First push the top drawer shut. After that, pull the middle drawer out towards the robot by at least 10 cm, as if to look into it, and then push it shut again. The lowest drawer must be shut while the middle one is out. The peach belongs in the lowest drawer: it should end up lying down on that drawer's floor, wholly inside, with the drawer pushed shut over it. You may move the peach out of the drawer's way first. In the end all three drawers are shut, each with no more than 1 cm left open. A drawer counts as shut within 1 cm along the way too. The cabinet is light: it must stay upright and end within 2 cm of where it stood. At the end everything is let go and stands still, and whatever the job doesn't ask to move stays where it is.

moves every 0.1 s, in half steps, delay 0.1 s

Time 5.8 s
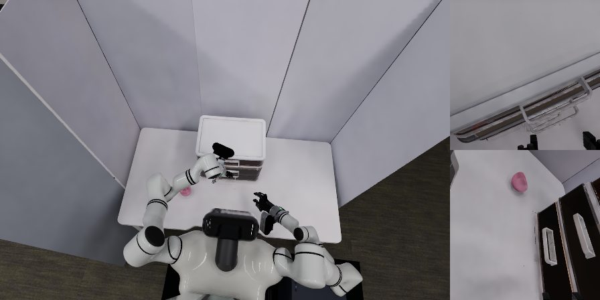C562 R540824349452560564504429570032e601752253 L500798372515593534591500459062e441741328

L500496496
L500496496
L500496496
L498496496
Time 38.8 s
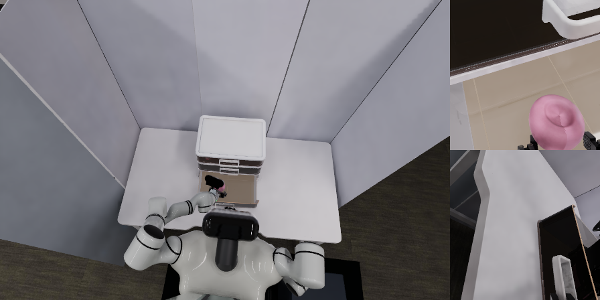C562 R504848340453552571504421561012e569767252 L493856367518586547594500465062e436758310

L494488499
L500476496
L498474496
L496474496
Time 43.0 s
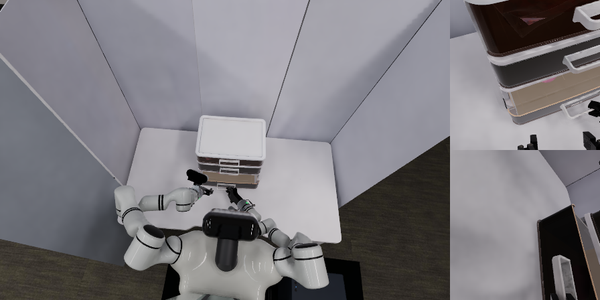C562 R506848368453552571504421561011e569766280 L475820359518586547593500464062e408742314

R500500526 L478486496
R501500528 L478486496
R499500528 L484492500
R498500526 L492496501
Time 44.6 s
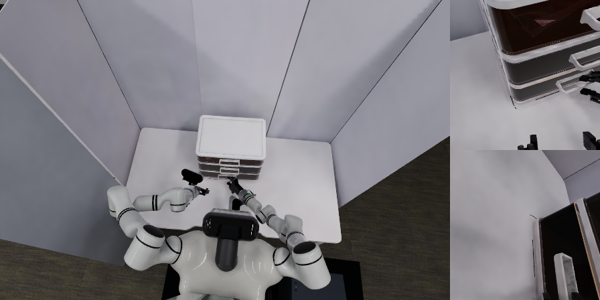C562 R508849380453553571504421562031e564761294 L471817358518586547594500465062e404739313

R494498499
R495492490
R499488484
R505492487
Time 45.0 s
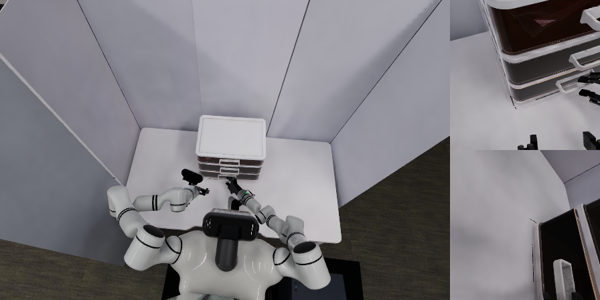C562 R505847379452553570502421561031e565762293 L471817358518586547594500465062e404739313

R509496489
R505492487
R503492486
R505492487
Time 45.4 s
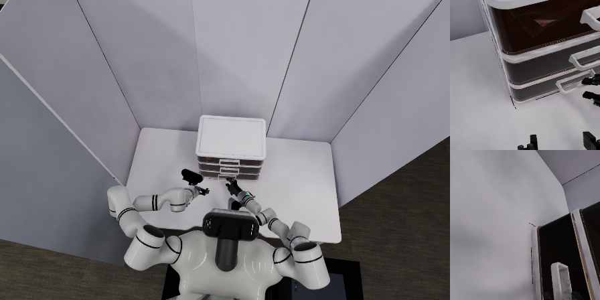C562 R506845377452553570503421561031e569764288 L471817358518586547594500465062e404739313

R503492490e515504485
R505492489e513502487
R503494492
R503494494
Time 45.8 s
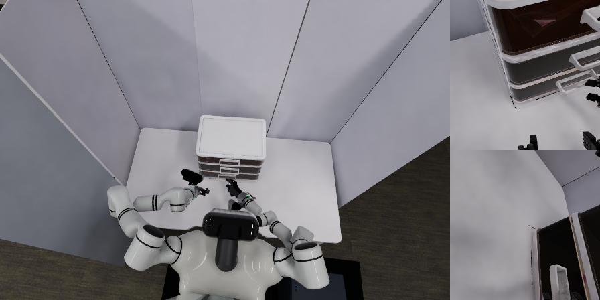C562 R506843374452553570503421561031e571765284 L471817358518586547594500465062e404739313

R503494494
R501494494
R499494494
R497494494
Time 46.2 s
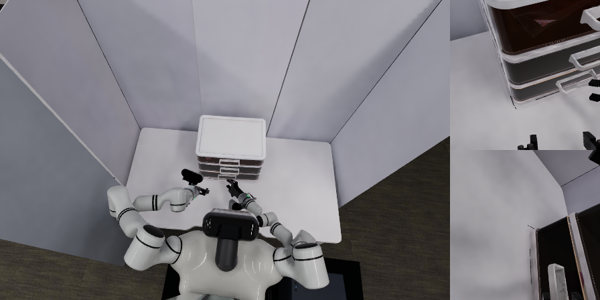C562 R506842374453553570503421561031e572765281 L471817358518586547594500465062e404739313

R497494494
R500496496
R500496496
R500496496
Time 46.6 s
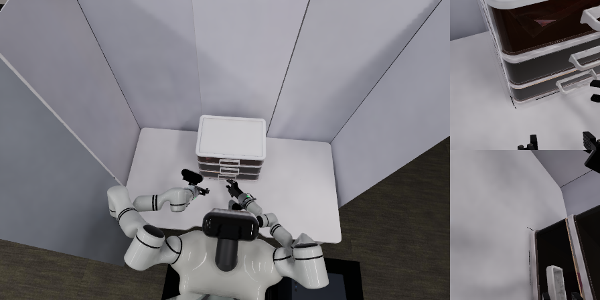C562 R506841373453553570503421561031e572766279 L471817358518586547594500465062e404739313

R500496496
R500496496
R500496498
R498496498
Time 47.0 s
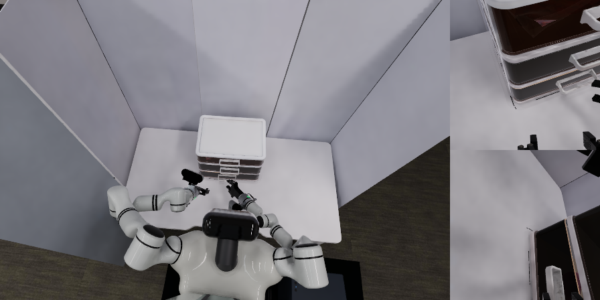C562 R506840372453553570503421561031e571767277 L471817358518586547594500465062e404739313

R500496496
R500496496
R500496496
R500496498
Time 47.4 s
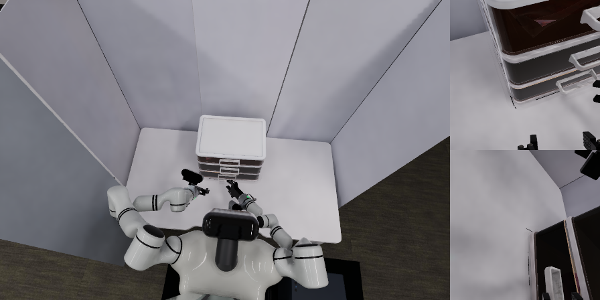C562 R506839371453553570503421561031e571767275 L471817358518586547594500465062e404739313

R500498498
R500498498
hold
hold
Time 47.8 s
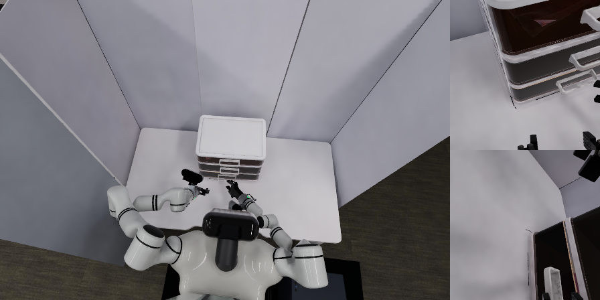C562 R506838371453553570503421561031e571767274 L471817358518586547594500465062e404739313

hold
hold
hold
hold
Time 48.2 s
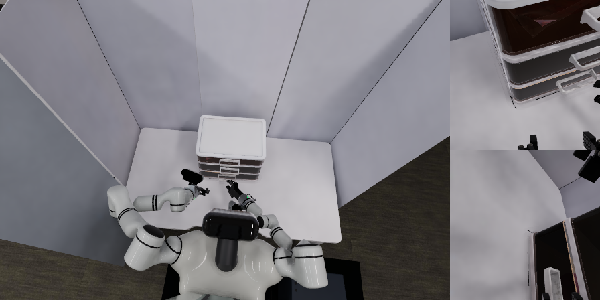C562 R506838371453553570503421562031e571767274 L471817358518586547594500465062e404739313

hold
hold
hold
hold
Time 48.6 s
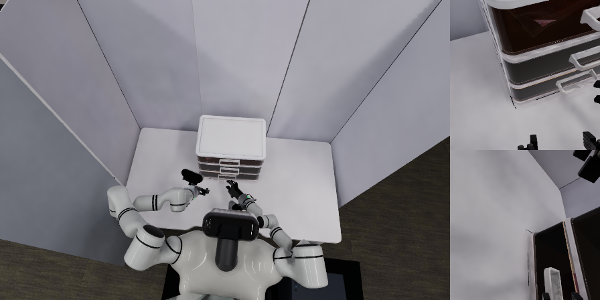C562 R506838371453553570504421562031e571767274 L471817358518586547594500465062e404739313

hold
hold
hold
hold
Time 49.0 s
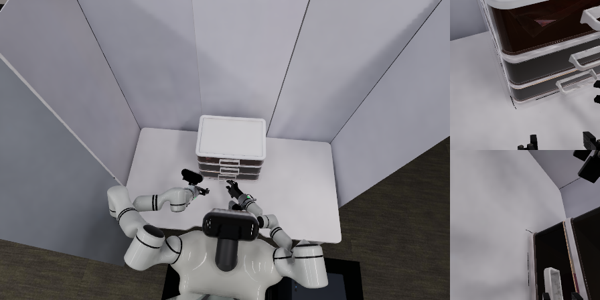C562 R506838371453553570504421562031e571767274 L471817358518586547594500465062e404739313

done
